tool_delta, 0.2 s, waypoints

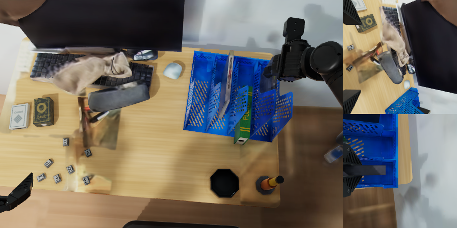R 344 925 474, 4 95 31, 99 0 -15, 16. L -390 769 142, 32 59 74, 92 0 -40, 108. Camera 1071, 0 94 34, 100 0 0

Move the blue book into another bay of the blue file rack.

R497502506499500500484
